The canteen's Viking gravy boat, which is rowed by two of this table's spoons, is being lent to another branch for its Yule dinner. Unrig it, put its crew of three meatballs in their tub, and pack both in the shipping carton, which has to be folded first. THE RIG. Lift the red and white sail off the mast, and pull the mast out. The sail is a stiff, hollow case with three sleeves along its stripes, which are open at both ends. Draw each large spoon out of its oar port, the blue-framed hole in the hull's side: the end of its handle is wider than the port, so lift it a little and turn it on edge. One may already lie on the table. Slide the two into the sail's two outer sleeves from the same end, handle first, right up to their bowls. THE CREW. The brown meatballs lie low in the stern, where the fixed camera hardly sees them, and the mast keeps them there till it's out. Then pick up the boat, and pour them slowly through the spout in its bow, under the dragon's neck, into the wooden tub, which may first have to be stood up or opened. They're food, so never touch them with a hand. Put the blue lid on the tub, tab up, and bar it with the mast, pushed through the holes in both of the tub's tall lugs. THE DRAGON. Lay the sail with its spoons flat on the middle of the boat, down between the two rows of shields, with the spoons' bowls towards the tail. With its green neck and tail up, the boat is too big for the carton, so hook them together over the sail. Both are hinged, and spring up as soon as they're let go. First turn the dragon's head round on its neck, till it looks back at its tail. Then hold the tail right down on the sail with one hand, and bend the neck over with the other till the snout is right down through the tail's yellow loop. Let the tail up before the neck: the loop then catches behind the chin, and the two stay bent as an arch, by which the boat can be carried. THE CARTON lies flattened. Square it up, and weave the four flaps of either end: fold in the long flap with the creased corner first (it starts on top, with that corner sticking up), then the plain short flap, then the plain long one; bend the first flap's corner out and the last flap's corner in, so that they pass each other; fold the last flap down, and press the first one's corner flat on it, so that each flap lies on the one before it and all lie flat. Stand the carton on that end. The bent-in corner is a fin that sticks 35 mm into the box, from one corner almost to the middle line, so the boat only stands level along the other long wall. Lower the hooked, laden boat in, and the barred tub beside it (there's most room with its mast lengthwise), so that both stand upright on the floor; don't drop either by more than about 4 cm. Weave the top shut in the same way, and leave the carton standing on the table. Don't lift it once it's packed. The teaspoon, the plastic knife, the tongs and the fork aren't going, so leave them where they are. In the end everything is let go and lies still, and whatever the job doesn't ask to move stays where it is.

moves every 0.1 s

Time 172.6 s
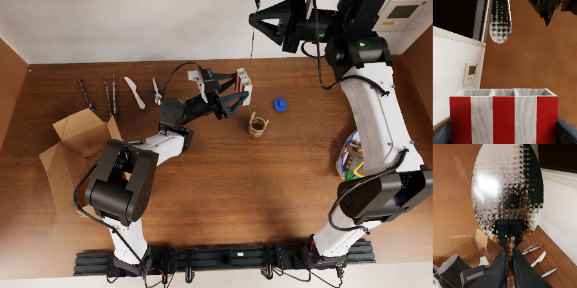C570 R513589350401506515516517597006 L516628340590471532527481406066

R490510510
R490510511
R490510511499499500495
R492509511
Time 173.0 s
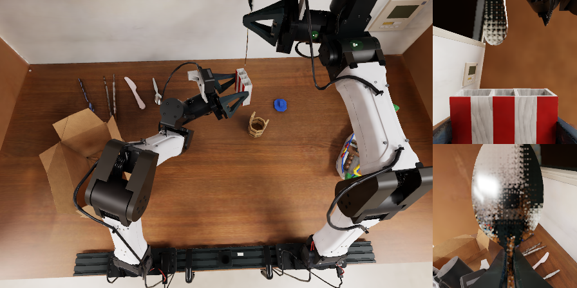C570 R510590350401506514515519597006 L516628340590471532527481406066

R495508510
R497507510
R498506509
R498507509
R498507509
R498507509
R498507509
R498507509
R498507509
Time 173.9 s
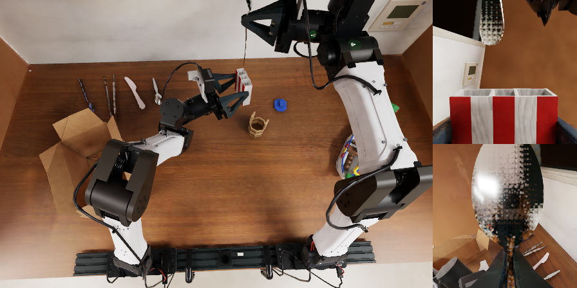C570 R510590350401506514515518597006 L516628340590471532527481406066

R498507509
R499507507
R499504504
hold
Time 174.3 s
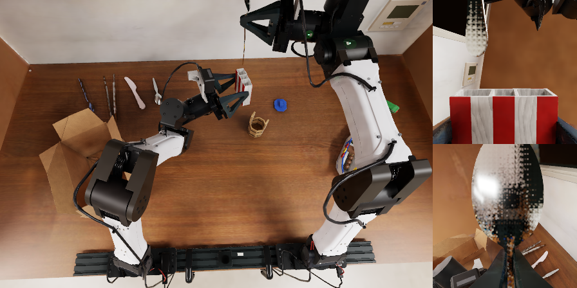C570 R510593353401506514515520597006 L516628340590471532527481406066

R500498499
hold
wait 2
R500503499501499500508
R500507498
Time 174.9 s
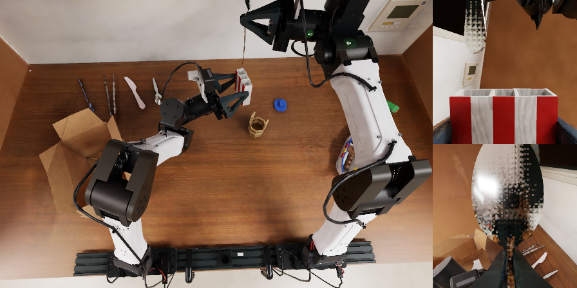C570 R510592353401506514515518597007 L516628340590471532527481406066

R500512498
R500517498
R500516496
R501513494
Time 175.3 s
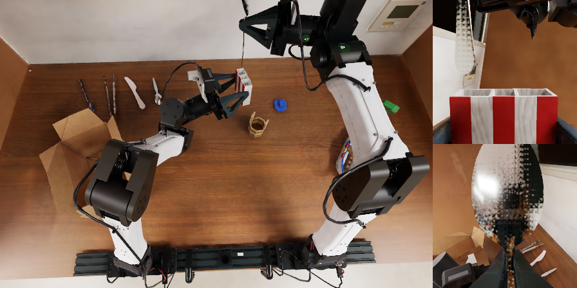C570 R510597354401506514515519597007 L516628340590471532527481406066

R501507492
R501504491
R501502490
R501503490
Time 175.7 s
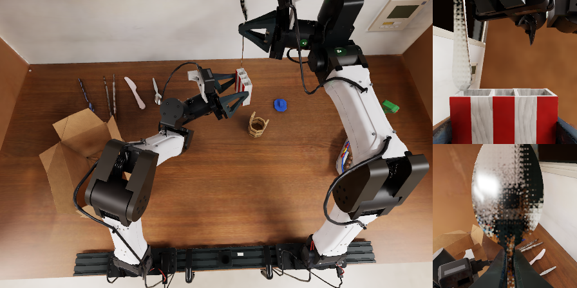C570 R510599354401506514515518597007 L516629340590471532527481406066

R501506491
R501509491
R501511492
R501511493
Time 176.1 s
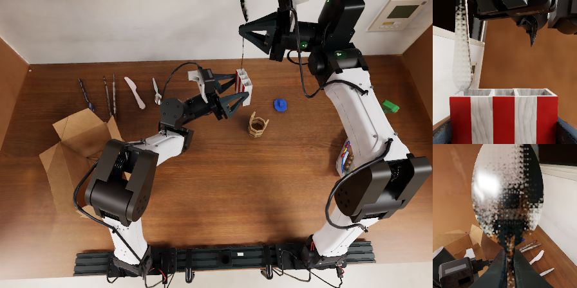C570 R510599353401505515515515598007 L516629340590471531527481405066

R500510494497499499500
R500510494496499499500
R500510494496499499500
R500510494496499499500
R500510495496499499500
R500510495497499499500
R500509494497499499500
R500509495496499499500
R500509495496499499500
R500509495496499499500
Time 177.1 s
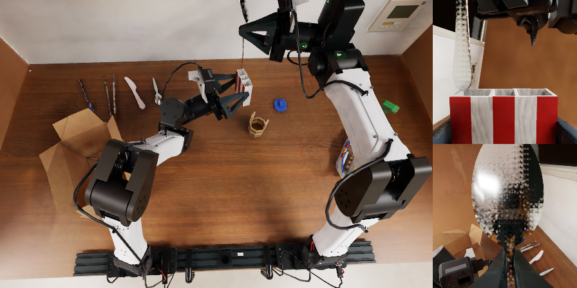C570 R510599353401505515516515598007 L516629340590471531527481406066

R500509495496499500500
R500509495496499500500
R500510495496499499500
R501510495495499499500
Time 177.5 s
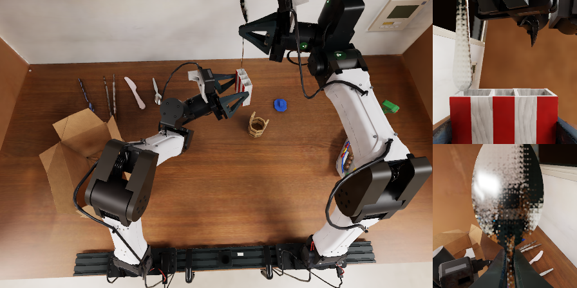C570 R510599353401505515515514598007 L516629340590471532527481406066

R501510495496499499500
R501505496496499500500
R501501496496499500500
R501498497495499500500
R501494498495499500500
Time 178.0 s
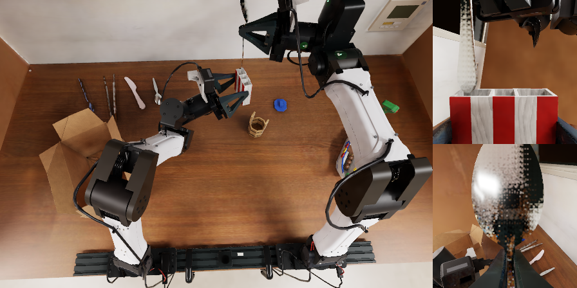C570 R510599352401506515515516597007 L516628341590470533528481406066

R501494498497499500500
R501496498 L502503498
L502503497
R501502499 L502503497
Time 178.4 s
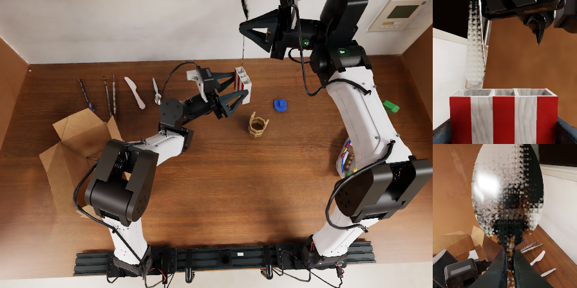C570 R510597352401505515515517597007 L515628341589469534529481406066

R501502499 L502503497
R501502499 L502503497
R501502499 L502503497
R501502499 L502503497
L502503497
L502502498
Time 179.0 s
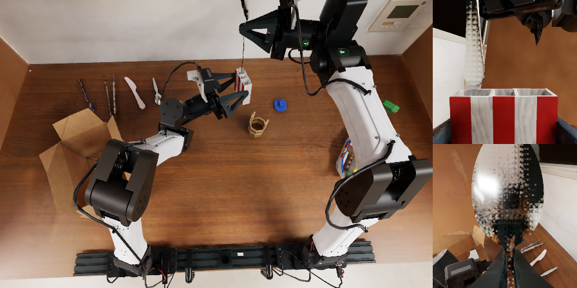C570 R510597352401506514515518597007 L516628340590470532528481406066

L501502499
L501502499
hold
hold
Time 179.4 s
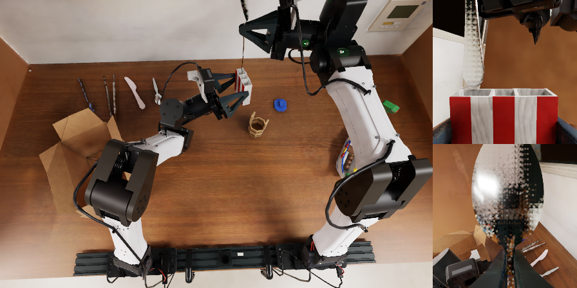C570 R510598352401506513514518597007 L516628340590470532527481406066

hold
R500501499
R499501498
R498502496
R496503495
R496506494
R497509493
R497506492
R497503491
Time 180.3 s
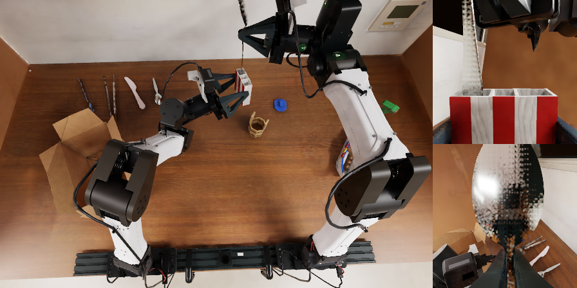C570 R509601352401506513514520597007 L516629340590471532527481406066

R497501490
R497499490503501499500
R497497490503501499500
R497494490504501499500
